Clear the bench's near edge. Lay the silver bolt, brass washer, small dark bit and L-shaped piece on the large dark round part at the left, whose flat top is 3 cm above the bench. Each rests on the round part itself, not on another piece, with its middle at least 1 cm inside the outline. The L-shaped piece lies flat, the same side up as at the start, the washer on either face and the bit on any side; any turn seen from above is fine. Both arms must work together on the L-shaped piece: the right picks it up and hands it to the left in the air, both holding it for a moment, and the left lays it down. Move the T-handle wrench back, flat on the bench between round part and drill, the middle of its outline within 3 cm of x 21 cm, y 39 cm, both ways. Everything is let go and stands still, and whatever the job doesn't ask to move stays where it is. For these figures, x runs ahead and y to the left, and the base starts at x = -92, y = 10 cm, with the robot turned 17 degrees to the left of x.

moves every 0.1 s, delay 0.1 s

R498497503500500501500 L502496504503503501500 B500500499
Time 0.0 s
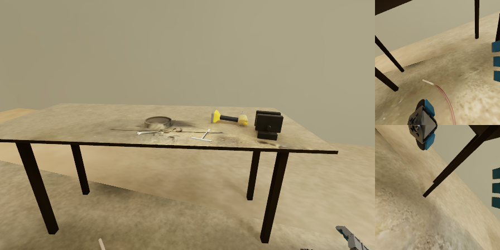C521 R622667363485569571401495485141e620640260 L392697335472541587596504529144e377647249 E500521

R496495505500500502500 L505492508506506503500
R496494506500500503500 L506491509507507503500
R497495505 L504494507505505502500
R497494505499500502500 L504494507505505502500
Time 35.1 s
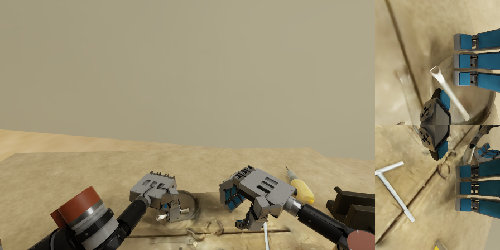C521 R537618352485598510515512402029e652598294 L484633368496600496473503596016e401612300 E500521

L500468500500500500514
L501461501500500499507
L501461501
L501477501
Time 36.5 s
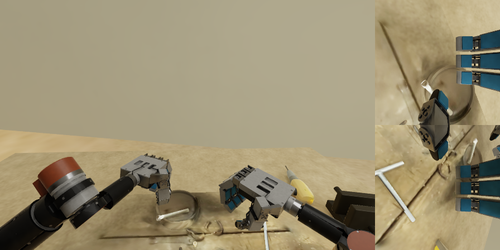C521 R537618352485598510515512402029e652598294 L476619373494600497483502599029e388601306 E500521

L454492513501507499500e441479499
L453487510501506498500e443478494
L455484508501504497500e449478490
L461483505501503496500e457480488
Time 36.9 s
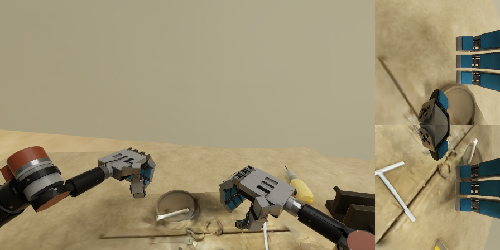C521 R537618352485598510515512402029e652598294 L458615378496600499494501600029e365593306 E500521

L470484502501502497500e468485489
L481490501e482491493
L493496501e493496497
hold
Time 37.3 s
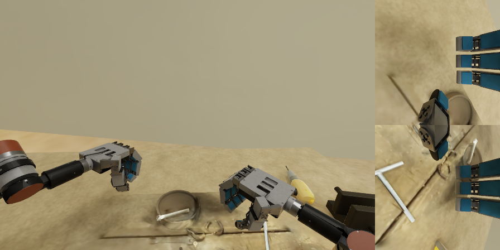C521 R537618352485598510515512402029e652598294 L447610379499600500497500600029e353588302 E500521

hold
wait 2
R497501501e497501502
R488504504502501498500e487506506
R477509506504502497500e473513510
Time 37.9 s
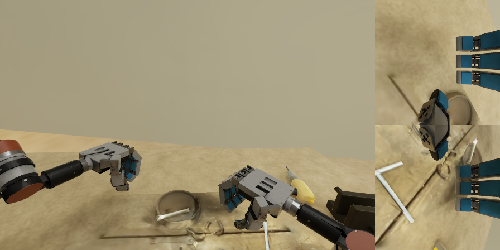C521 R536619353486598511515513402029e650599295 L447610379499600500497500600029e353587302 E500521

R465514505504503497500e461518512
R457517503504504495500e450522511
R452519497503504494500e442525507
R449519491502505494500e437525501
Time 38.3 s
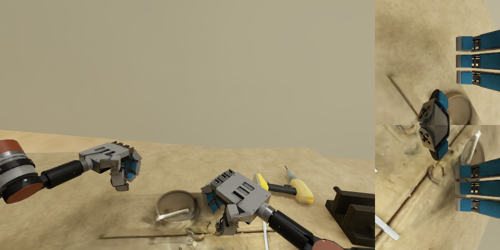C521 R522625355494598519510519402030e632607299 L447610379499600500497500600029e353587302 E500521

R450517485502505494500e435523495
R453515480501505493500e438520489
R460513477499505493500e442516485
R467508476499503494500e452511484
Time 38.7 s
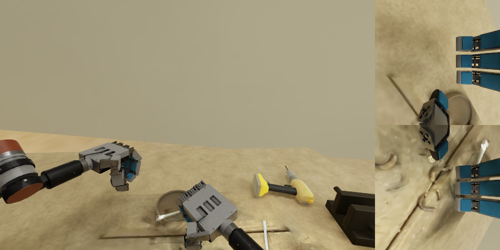C521 R503633350507597522504521402030e607616297 L447610379499600500497500600029e353587302 E500521

R475505480499502495500e464507486
R485503487499501497500e478503491
R494501494e492501497
hold
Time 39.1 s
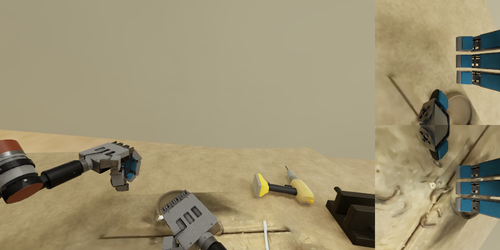C521 R494635343514597520502520402030e593619292 L447610379499600500497500600029e353587302 E500521

hold
hold
hold
R501501501500500500477
R503503503500500500477
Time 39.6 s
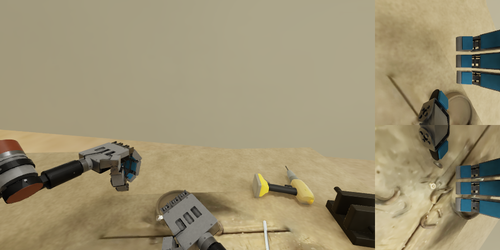C521 R494635343514597520502520402016e593619292 L447610379499600500497500600029e353587302 E500521

R503503503500501500505
R503503503
R502503502
R502503502
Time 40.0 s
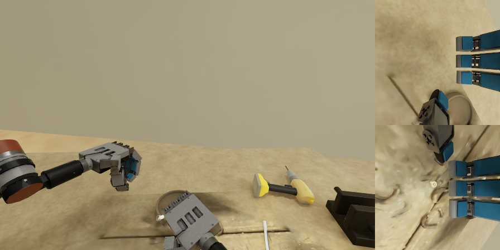C521 R495636344514597520502520402002e594619292 L447610379499600500497500600029e353587302 E500521

R502502502
R502502502
R502502502
R502502501
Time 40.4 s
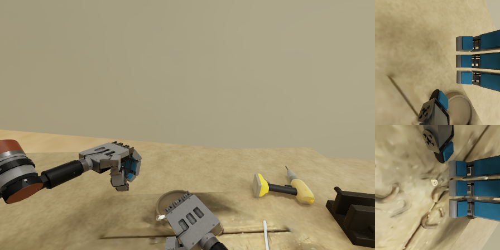C521 R496637345514597520502520402002e595620292 L447610379499600500497500600029e353587302 E500521

R501501501
R501501501
R501501501
R501501502
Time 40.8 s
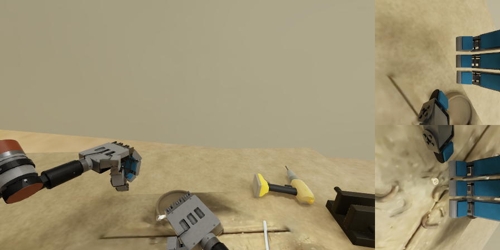C521 R496638345514597520502520402002e595620292 L447610379499600500497500600029e353587302 E500521

R502502502
R502502501
R501501501
R501501501
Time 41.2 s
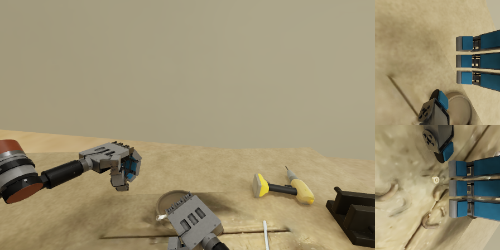C521 R497639346514597520502520402002e596620292 L447610379499600500497500600029e353587302 E500521

R501501501
R501501501
hold
hold
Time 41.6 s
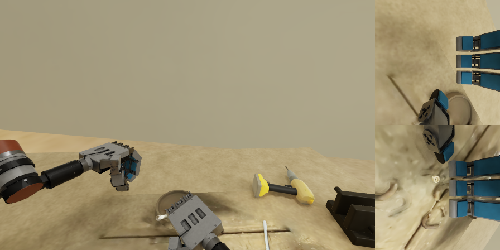C521 R497639346514597520502520402002e597620292 L447610379499600500497500600029e353587302 E500521

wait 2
R497500497500496500500
R494500494500493500500
R494500494500493500500
R494500493500493500500
R494500493500493500500
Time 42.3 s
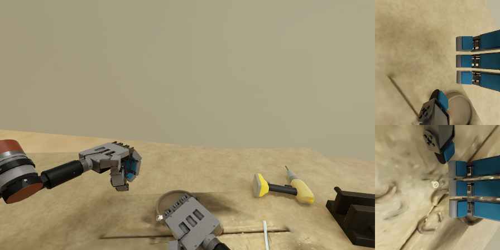C521 R495639344512597521511520403002e599620293 L447610379499600500497500600029e353587302 E500521

R493499493500493500500
R493499493500493500500
R494500493500493500500e504504497
R494500493500493500500e504505497
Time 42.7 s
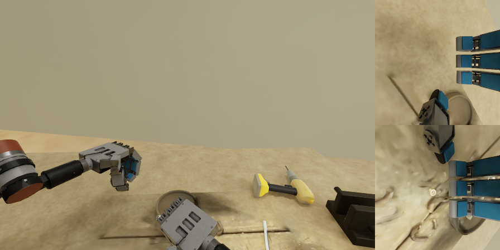C521 R492639341510597522522520404002e601619294 L447610379499600500497500600029e353587302 E500521

R493500492500493501500
R493499493500493500500
R494499494500494500500
R497499496500496500500
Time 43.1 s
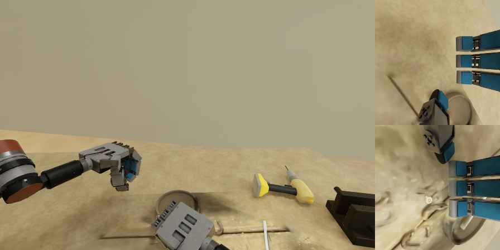C521 R488639337507597523532520407002e603620293 L447610379499600500497500600029e353587302 E500521

R500494499
R500488501e498498501
R501481492500500500528e498498501
R502477483500500501528
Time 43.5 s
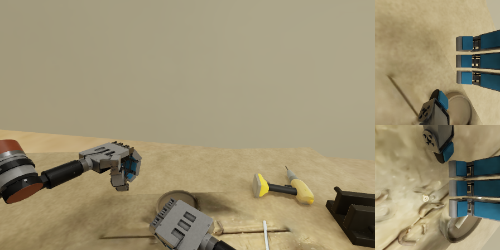C521 R488636336507597523534520408009e603619294 L447610379499600500497500600029e353587302 E500521

R501486489500500501514
R500496497
hold
hold
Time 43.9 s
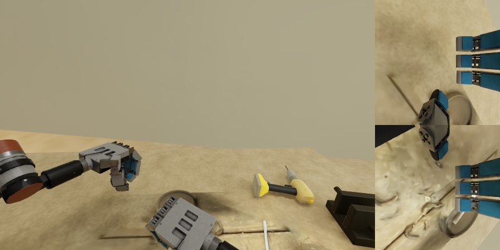C521 R489631333506597523533520408028e602618295 L447610379499600500497500600029e353587302 E500521

hold
R500502502496504501500e495500499
R501508505487512503500e485502495
R501513504481518504500e478504492
R501512501484514503500e481503493
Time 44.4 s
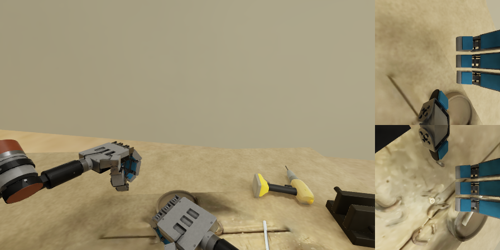C521 R489634334506599509521508402028e599619294 L447610379499600500497500600029e353587302 E500521

R500505499493505501500e492501497
hold
hold
hold
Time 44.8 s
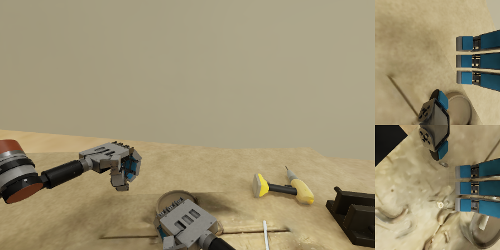C521 R490636334504600499513498401028e595619292 L447610379499600500497500600029e353587302 E500521

hold
R500501500
R500503500
R500504500
R500503500
R499503500
R499503500
